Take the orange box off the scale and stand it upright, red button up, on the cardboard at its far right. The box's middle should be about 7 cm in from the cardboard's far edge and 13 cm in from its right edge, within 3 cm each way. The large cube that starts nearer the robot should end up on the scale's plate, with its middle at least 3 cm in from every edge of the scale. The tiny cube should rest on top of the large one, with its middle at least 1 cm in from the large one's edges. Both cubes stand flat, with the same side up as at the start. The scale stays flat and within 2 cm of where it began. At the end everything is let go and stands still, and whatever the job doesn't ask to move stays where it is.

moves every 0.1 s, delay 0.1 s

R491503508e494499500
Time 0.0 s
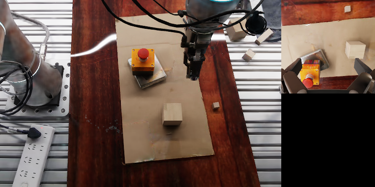C568 R534667343500600500498500600096e428514335

R467510526e479497501
R437518543501500500500e462495500
R415526545e451495498
R413528530499499501500e453497495
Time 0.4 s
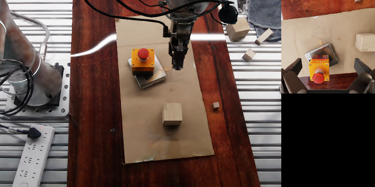C568 R521670354502600502501498600095e420513335

R434522513498499502500e466499495
R465512503498498501500e483500497
R490504499
R498501499
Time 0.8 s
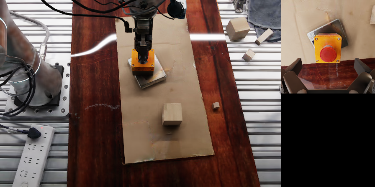C568 R501677360501600500500500600095e409512334

R499500499
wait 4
R500504500
R500507500
R499510500
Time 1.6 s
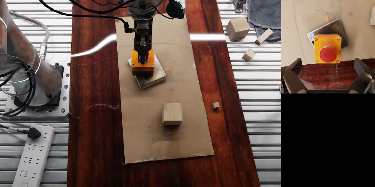C568 R502677360501600500500500600095e409512334

R498511500
R498511500
R498511500
R498514500
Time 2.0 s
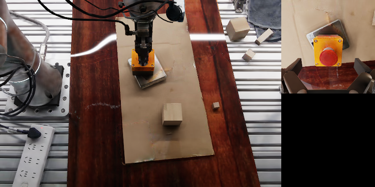C568 R502681360502600500500500600095e413512335

R498516499
R496518499
R496518499
R496519499
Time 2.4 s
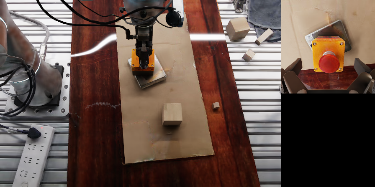C568 R502686361502600500500500600095e419513336

R496519498
R495518498
R495516498
R496512499
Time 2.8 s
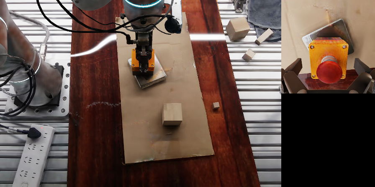C568 R502692361502600500500500600095e426513338

R497510499e512503497
R498509499e512503496
R497506500500500501460
R498503501500500501460
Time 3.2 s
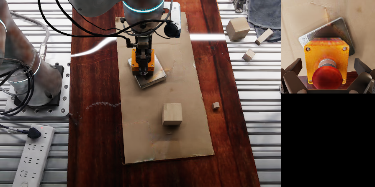C568 R502695360501600500500500600095e430514337

R499500501500500501460
R500500501500500500460
R501499501500500500460
R500499501500500500460
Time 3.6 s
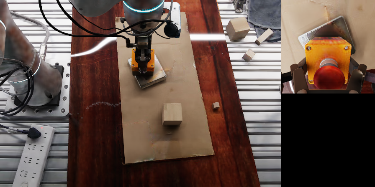C568 R501695360500600499500501600072e430514337

R501495501501500500460
R501491501
R504486502
R505483503
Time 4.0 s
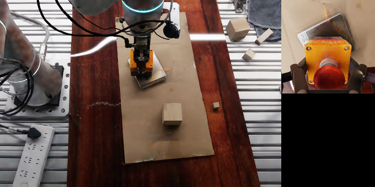C568 R500694359499600500500500600072e428514337

R506482503
R506482503
R505486503
R505491503
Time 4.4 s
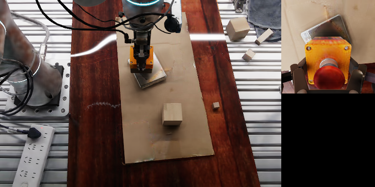C568 R500688360499600500500500600072e421513336

R503496502
R502498502
R502499501
R502499501
R502499501
hold
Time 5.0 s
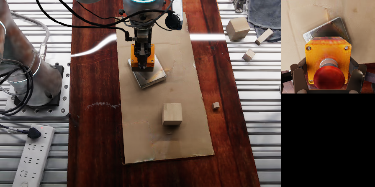C568 R501687360500600500500500600072e420513336

hold
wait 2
R507499497e504500500
R526496487e514502499
R550492470501500500490e528504498
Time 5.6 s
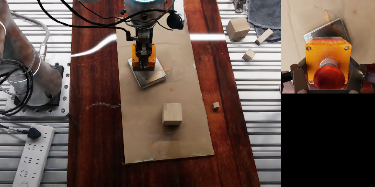C568 R503686359500600500499500600072e421513335

R571489449e539507494
R582488427501504499490e546510490
R581489410501505499490e547513485
R569491402500505499490e543515482
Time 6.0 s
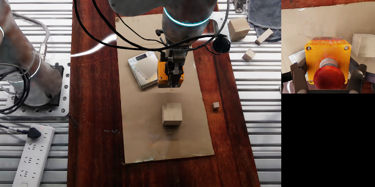C568 R526683339499600501496499600072e434515333

R552493410499504498490e534513483
R532496438498503499490e522509488
R514499471e511505494
R505500493
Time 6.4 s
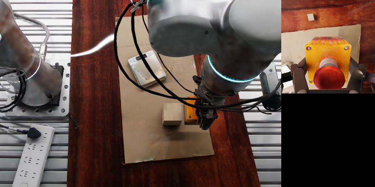C568 R543680310500600500500500600072e445519328

hold
hold
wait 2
R500506500
R500510501
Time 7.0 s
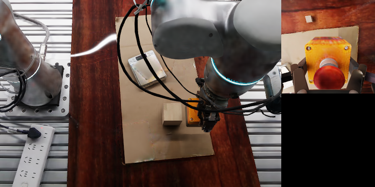C568 R544681310500600500500500600072e446520327

R499512501
R497513501
R498513501
R498514501
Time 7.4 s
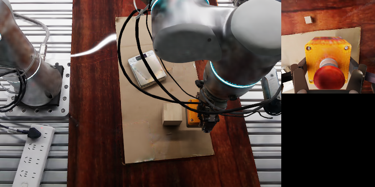C568 R545684310501600500500500600072e449521327

R498514500
R497513500
R497513500
R498513501
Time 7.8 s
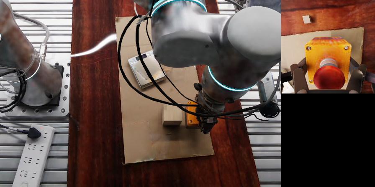C568 R545689310501600500500500600072e452523327

R498514501
R498514500
R497513500
R497513500
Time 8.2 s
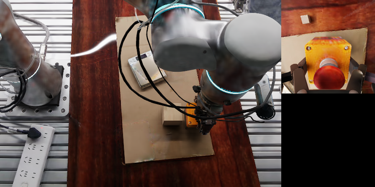C568 R545693310501600500499500600072e455524326

R498509500
R498509500
R499509500
R498508500
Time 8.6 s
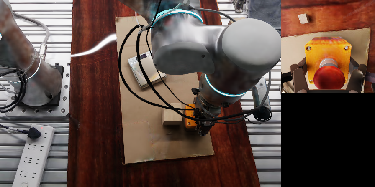C568 R545696310501600500500500600072e457526326

R497506500
R498504500
R499505500
R498506500
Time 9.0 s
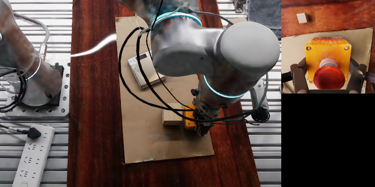C568 R545698311500600500500500600072e459526326

R498505500500501500524
R498503500500501500524
R498502499500500500524
R498502499500500500516
